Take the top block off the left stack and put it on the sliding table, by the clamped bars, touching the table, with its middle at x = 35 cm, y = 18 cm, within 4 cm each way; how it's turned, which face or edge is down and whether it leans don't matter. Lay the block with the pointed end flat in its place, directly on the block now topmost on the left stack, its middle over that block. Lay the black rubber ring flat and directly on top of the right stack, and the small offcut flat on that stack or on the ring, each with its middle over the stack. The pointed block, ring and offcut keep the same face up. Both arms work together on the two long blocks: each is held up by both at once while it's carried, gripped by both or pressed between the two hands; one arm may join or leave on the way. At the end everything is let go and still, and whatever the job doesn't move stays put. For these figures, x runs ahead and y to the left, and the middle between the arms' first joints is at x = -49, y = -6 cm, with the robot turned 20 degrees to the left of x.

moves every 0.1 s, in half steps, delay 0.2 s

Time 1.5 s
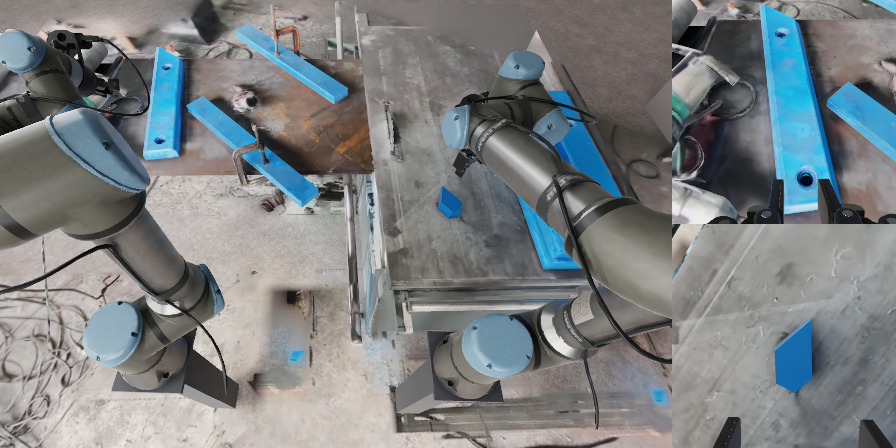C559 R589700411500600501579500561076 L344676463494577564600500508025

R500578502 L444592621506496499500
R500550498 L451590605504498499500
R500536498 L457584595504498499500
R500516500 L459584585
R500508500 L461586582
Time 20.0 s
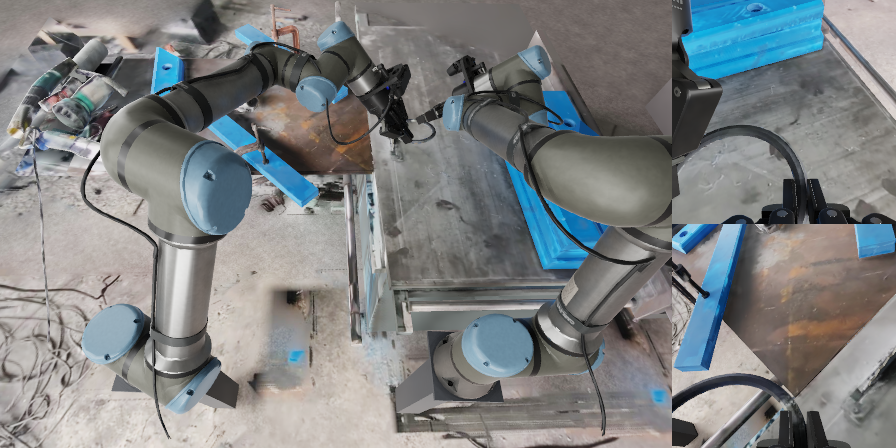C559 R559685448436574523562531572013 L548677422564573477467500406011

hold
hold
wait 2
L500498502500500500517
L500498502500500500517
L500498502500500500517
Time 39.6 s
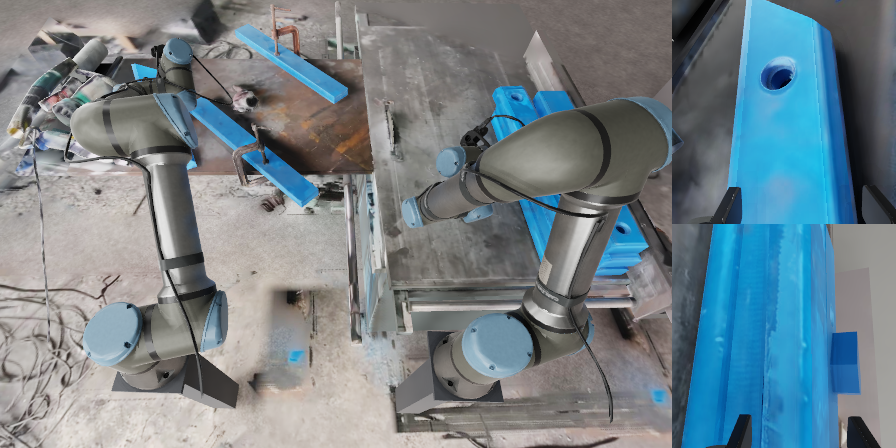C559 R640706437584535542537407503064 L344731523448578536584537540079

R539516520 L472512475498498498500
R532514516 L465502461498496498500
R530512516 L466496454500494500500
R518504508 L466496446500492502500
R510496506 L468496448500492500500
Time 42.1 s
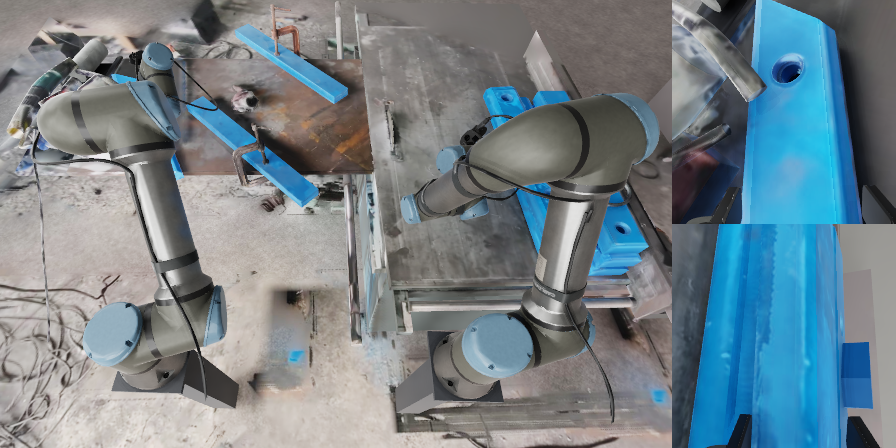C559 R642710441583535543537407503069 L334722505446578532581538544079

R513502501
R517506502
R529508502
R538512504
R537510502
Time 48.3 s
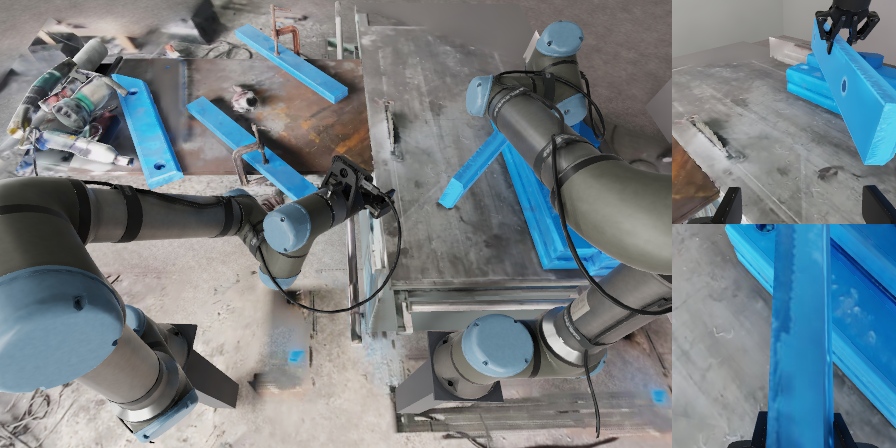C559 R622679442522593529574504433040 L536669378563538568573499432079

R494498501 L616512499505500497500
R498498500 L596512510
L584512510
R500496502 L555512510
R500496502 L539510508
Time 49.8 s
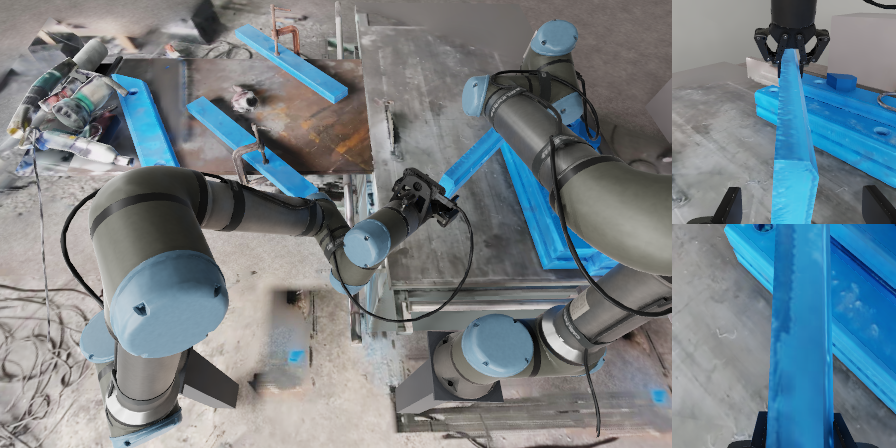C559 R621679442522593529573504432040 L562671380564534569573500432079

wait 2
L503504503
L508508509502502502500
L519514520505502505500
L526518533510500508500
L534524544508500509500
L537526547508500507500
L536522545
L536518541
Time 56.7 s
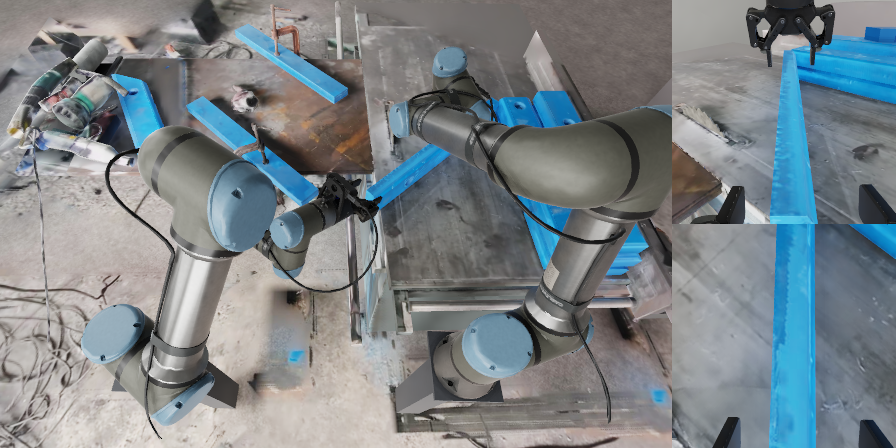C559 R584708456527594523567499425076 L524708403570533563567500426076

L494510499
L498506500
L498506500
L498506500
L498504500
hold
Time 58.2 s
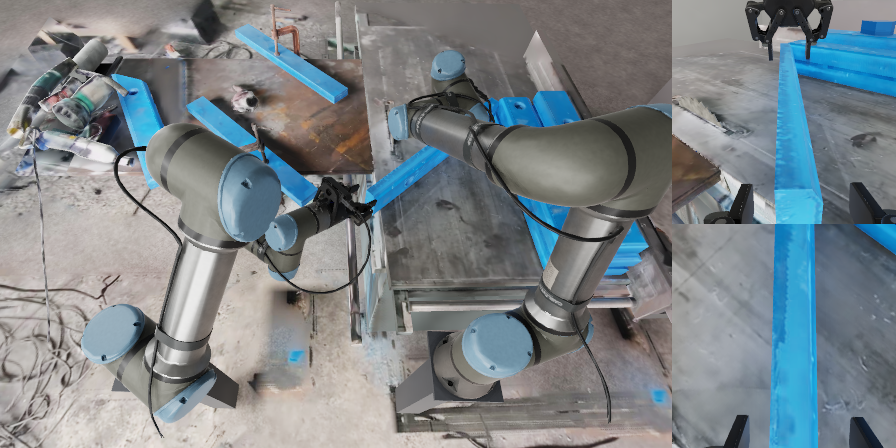C559 R585711458527594523567499426066 L524713404570534562566500425065

R518556519 L535550527
R518554517 L535546527
R515550513 L532536526
R510534508 L524522517
R507524505 L517514513
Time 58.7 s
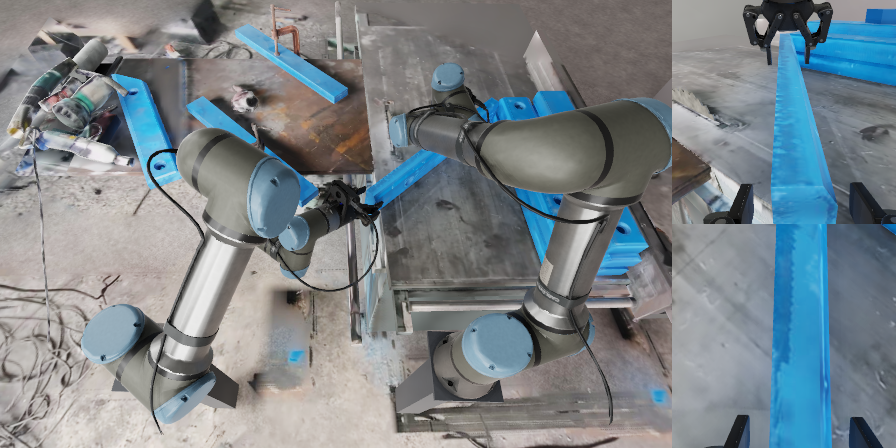C559 R588721461527594523567499426066 L530722410571533563566500425065

R504510501 L509506504
R502504500 L505502503
R502502500502500502460 L502500500498500500460
R502502500502500502460 L502500500498500500460
R502502500500500500460 L502500500500500500460
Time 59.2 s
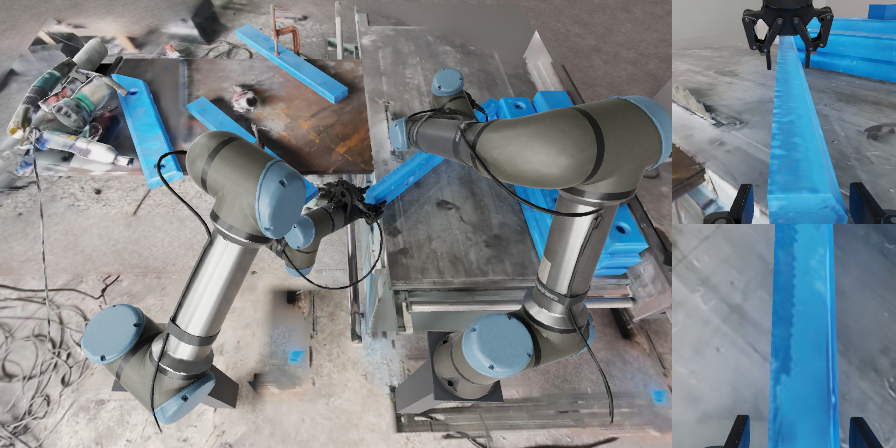C559 R589724462526594524567500426055 L532724412570534562566500425055

R500498500500500500460 L502498500500500500460
R500498500500500500460 L502498500502500500460
R498498500500500500460 L500498500500500500460
R498500500500500500460 L500498500500500500460
hold
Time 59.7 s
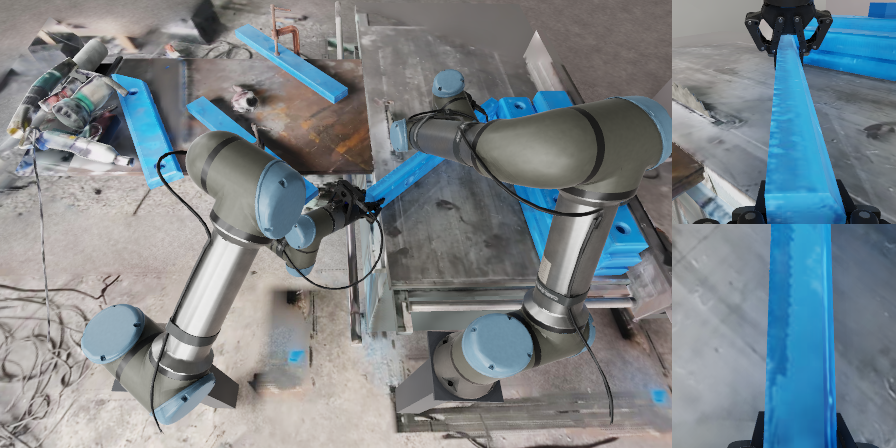C559 R589724462527594523567499426040 L533724412570534562566500425040

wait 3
R498496500 L500496500
R498492500 L500492500
R498482500 L500482500
R496472501 L498472500
R494460501 L496464501
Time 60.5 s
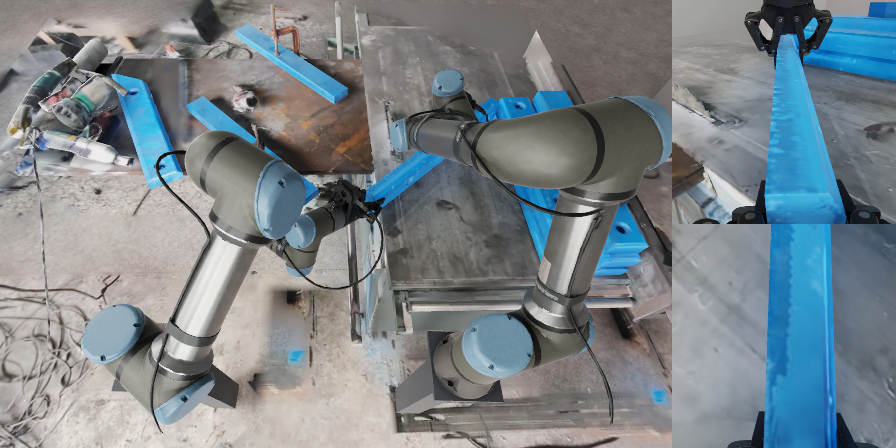C559 R589724461527594523567499426040 L533723411570534562566500425040

R491452504 L496460501
R487442507502498502490 L494452501500496500490
R484438510 L492446502
R484438510502496502490 L492446502
R486442509 L492452502
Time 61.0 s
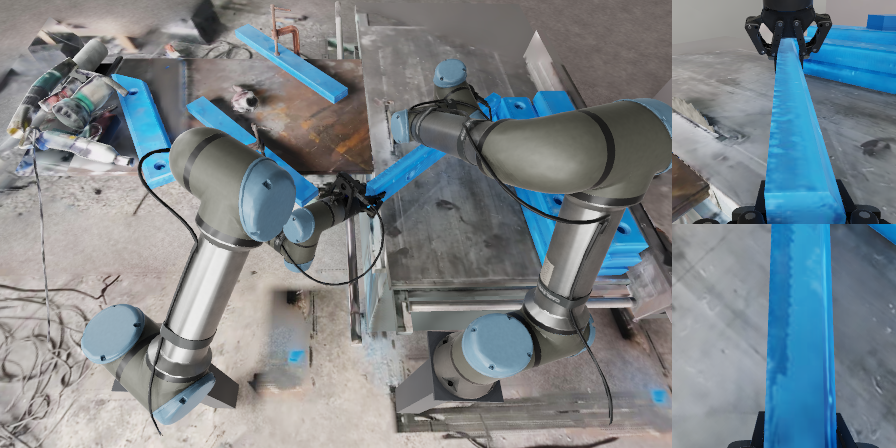C559 R588715462527594523567499426040 L532713411570534563567500426040

R488450509 L494462501500498500490
R488456509502498502490 L494468501
R491468508 L496480501
R493474506 L498486500
R497482505
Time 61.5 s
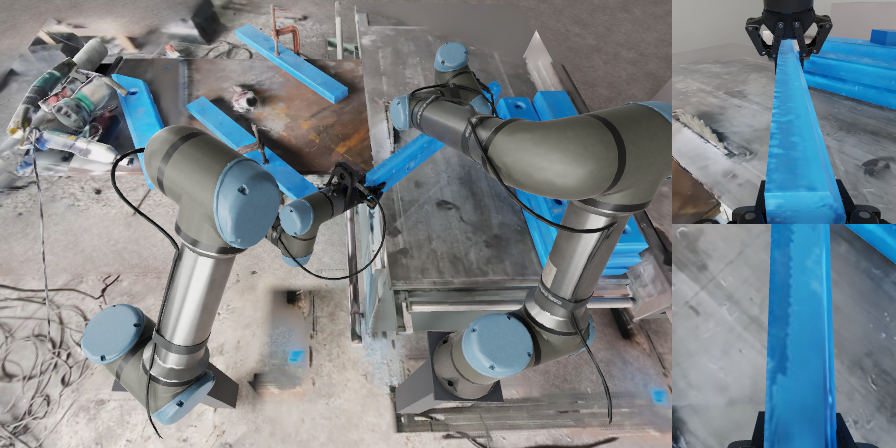C559 R586706463526594523568499427040 L531704411569534564568500427040

R497486505
R497490505
R497490505
R497490505
R497490505
R497490505
R497490505
R493490508 L497504503
R491488508502498500490 L495504503500498500490
R483488514502496500490 L489502504
R479490517 L485502507500496500490
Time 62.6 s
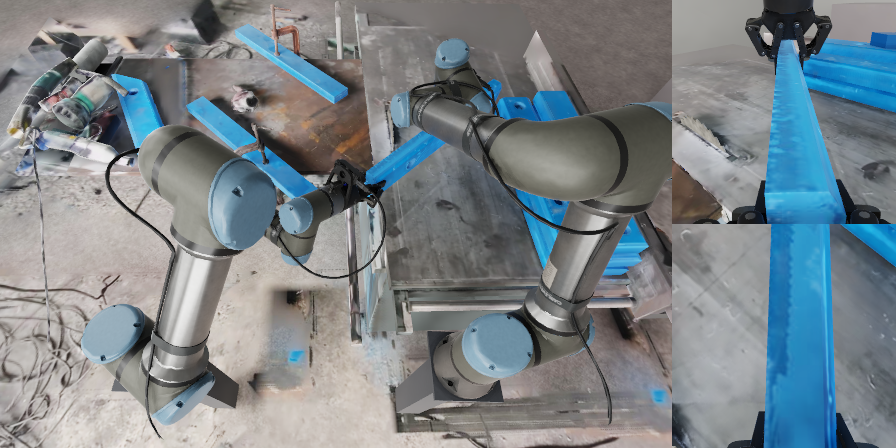C559 R585705463526594523569499427040 L530703412569534564568500427040

R469492525502494500490 L480502511500494500490
R466490530502492502490 L477500515500492500490
R455490538502490502490 L469500519500490500490
R450490542502490502490 L464498522500490500490
R439488550504490499490 L459498527500488500490
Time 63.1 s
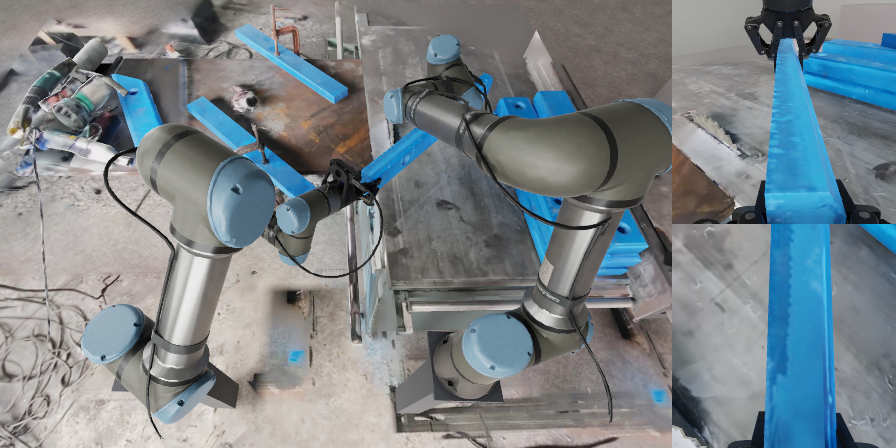C559 R578704469524594525573499431040 L525703414566533568572500431040

R436488553504488499490 L455498530500488500490
R427486561504486499490 L452498535500486500490
R423486562502486500490 L450498535500486500490
R422486564502486500490 L451498537500484500490
R421486562502486500490 L451498537500484500490
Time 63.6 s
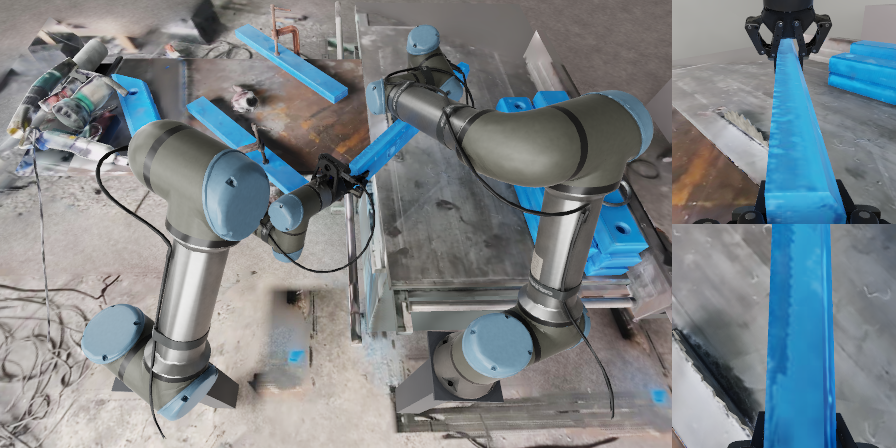C559 R564703479523593528578499438040 L517702421559533573578500437040

R421486562502486502490 L451498537500484500490
R419486563502486502490 L451498539500486500490
R419486563502486502490 L451498539500486500490
R419486563504484499490 L452498541500486500490
R421486562504484499490 L454496541502486500490
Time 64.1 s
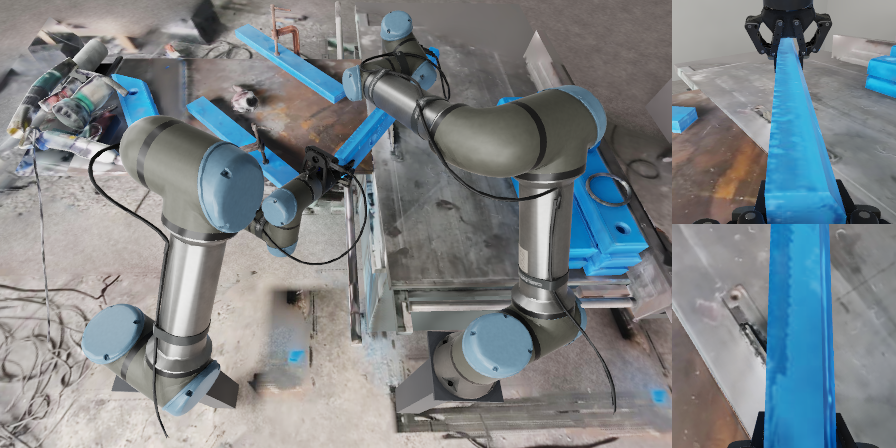C559 R545702494519593530585500448040 L505701430550533580585500447040

R423486560502486500490 L456498540502486500490
R430486554502488500490 L459498538502486500490
R435486551502488502490 L463500535500486500490
R442490545502490502490 L468504532498488500490
R446494542502490502490 L468508532498490500490
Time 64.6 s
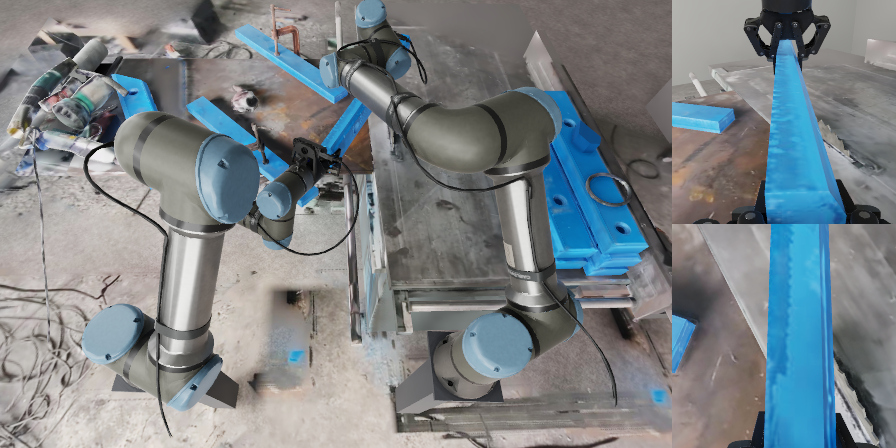C559 R530701505517593533590499456040 L497700437542531585589501455040

R453504537502492500490 L469518529500492500490
R456510534502492500490 L471526527500494500490
R460522531 L473536524500494500490
R459528529502496502490 L472542522
R465532526 L476546522500494500490
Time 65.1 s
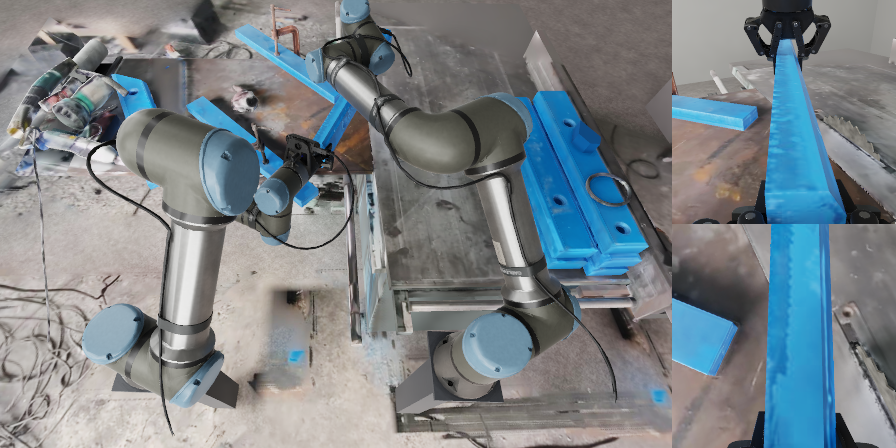C559 R520704512515593534592499462040 L491703443537531587592500461040

R468532523502496502490 L478546519
R477532517 L485546514
R480536512 L486548511
R490530508 L493544506
R493526506 L497538503
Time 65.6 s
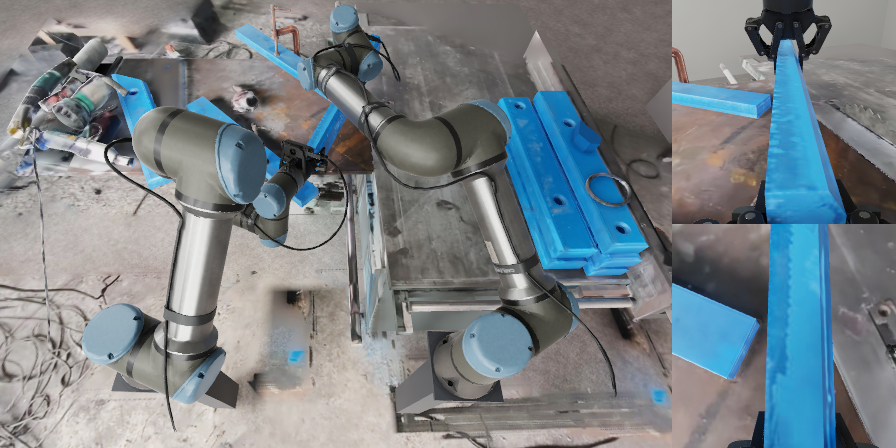C559 R514714517514593534593500464040 L486714447535531588593500463040

R497514503 L500526500
R497506503 L500520500
R497498503 L500512502
R497494503 L500508500
R497492503 L500504500
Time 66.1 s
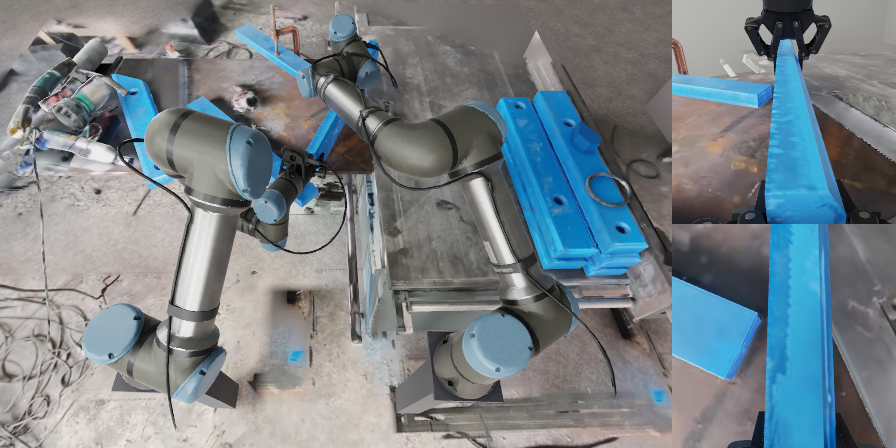C559 R514718517514593534593500464040 L486718447535531588593500463040

R496494501 L500504500
R496494501 L500504500
R496494501 L500504500
R496492501
R496492501
R496494501 L500506500
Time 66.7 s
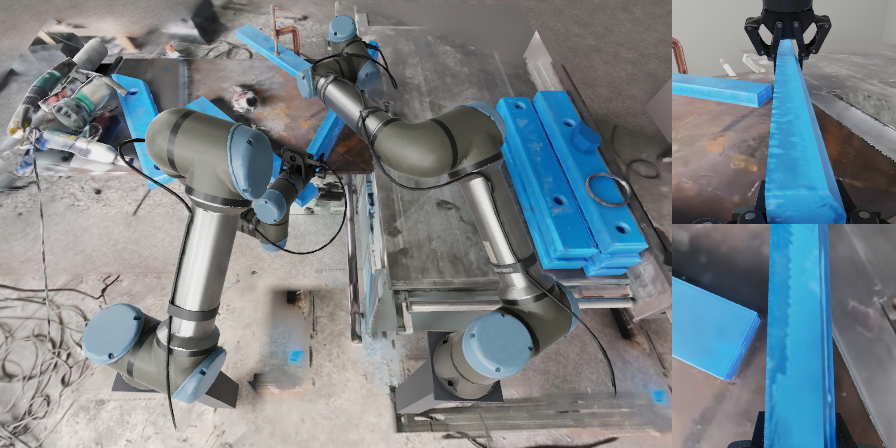C559 R514718517514593534593500464040 L486718447535531588593500463040

R497496503 L500510498
R498502502 L500518498
R498508502 L500524498
R501510504504500499490 L500528498
R501512506 L500530500
R501506506 L500524500
R501502506 L500518502500500500490
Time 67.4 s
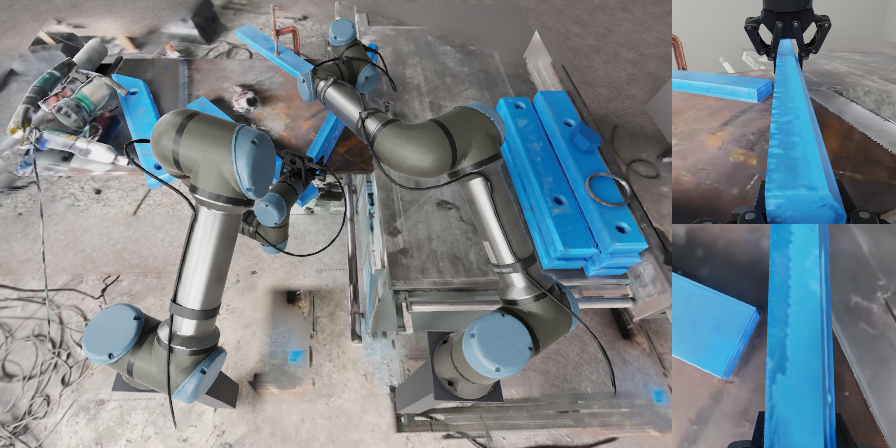C559 R514722517514593534593499464040 L486722447535531588593500463040

R501496504 L500510500
R501494504 L500508500
R501492504504500501525 L500504498500500500524
R501490504502500502525 L500504498500500500524
R501488504502500502525 L500504500500500500524
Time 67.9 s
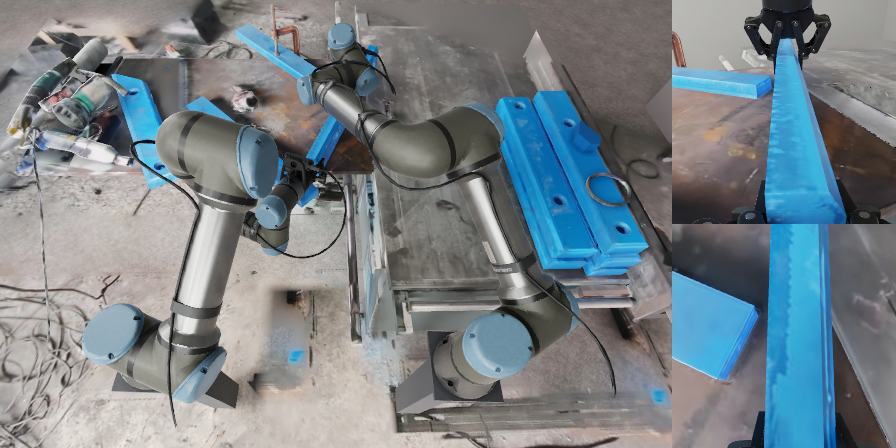C559 R514723517514593535593500464044 L486724447535531588593500463044

R500494502500500500517 L500504500500500500517
R502504500
hold
R500504498
hold
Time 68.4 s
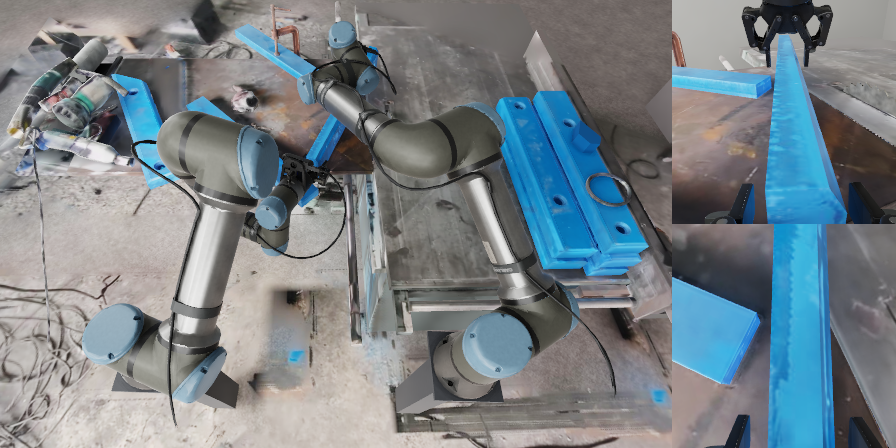C559 R514722517514592536593500464065 L486724447535531588593500463064

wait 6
R500494498 L497494495498500500500
R499486494 L496488489496500501500
R495466487 L488470474491500504500
R492448481 L484456463487500505500
R487430470500500502500 L471440443477498507500
R485420460501500504500 L461436433473498508500
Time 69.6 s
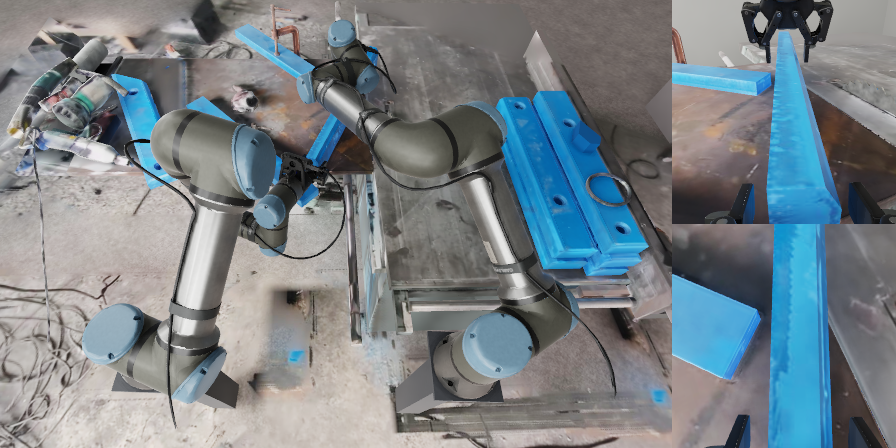C559 R513718515514592536593500464065 L484720443535536587593500463064

R482420447501498512500 L443436418465498508500
R479426439500498518500 L432444412462498506500
R473440424500496529500 L428454411460496505500
R469446415499496535500 L429460417460494505500
R463456397500496545500 L426464422462494504500
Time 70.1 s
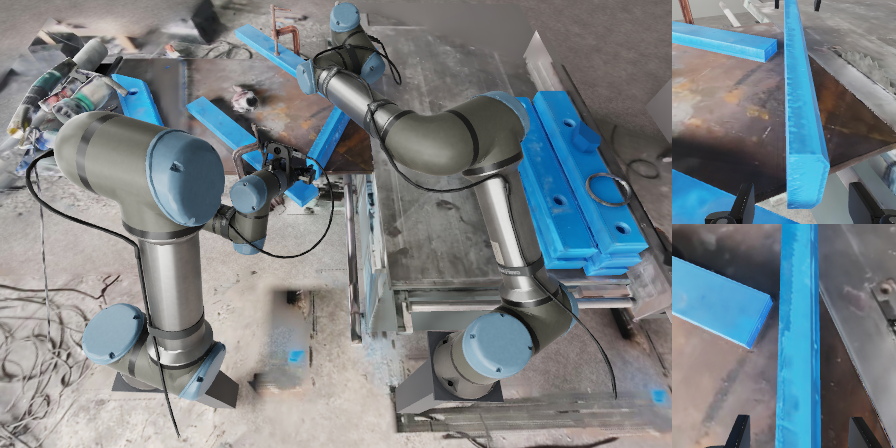C559 R509702504504593536593510465065 L472708425531559575594496465064

R459458388499496553500 L424466424462496502500
R460462380498494558500 L413472429465496497500
R458462380498494558500 L404476433464494494500
R458462380500494555500 L390486446469490488500
R457462378500496557500 L386492457472488484500
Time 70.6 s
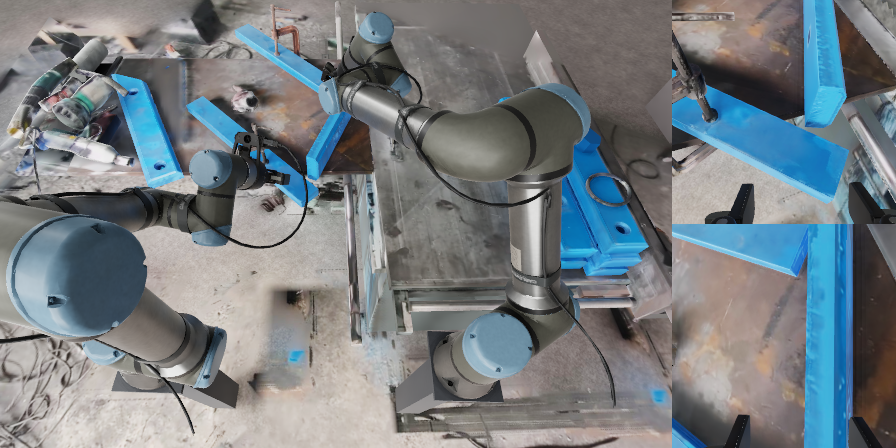C559 R499693478465587534583545469065 L454701408528579555595486471064

R454464381500494555500 L376508476478486474500
R448466382498494556500 L368512488481484469500
R437470387499494551500 L353524501486482462500
R429472389498496549500 L344526507487480460500
R421478399499496543500 L335532511488478455500
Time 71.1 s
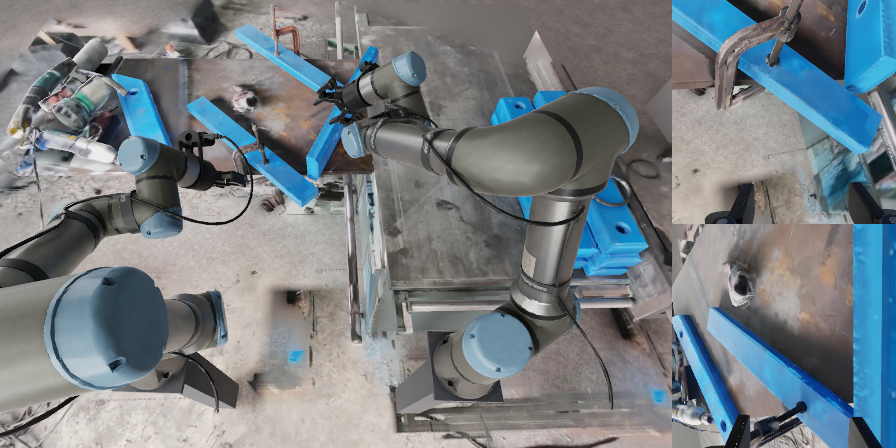C559 R488686452430564531558576471065 L426702403539581544592464486064

R418482403499496541500 L331532512488476454500
R414492416499496533500 L329532513488476454500
R414494423498496529500 L329532513488476454500
R410498434499498525500 L333530514486478456500
R407502438499498523500 L337530513486478456500
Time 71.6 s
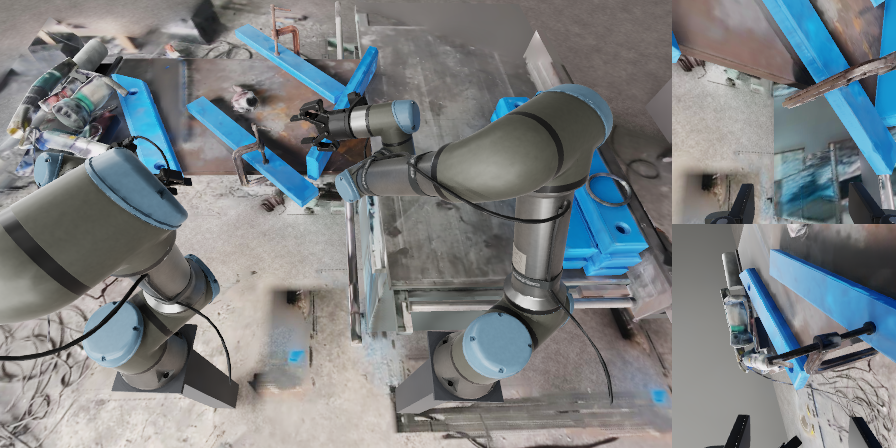C559 R467681429412539528531591472065 L385711406559566545571431508064

R402506445500498518500 L355528513490480461500
R400508452499498515500 L372526512492482465500
R395508459501498512500 L399528518497486466500
R394510464500500510500 L413532525501490465500
R394512466500500508500 L437540538508492461500
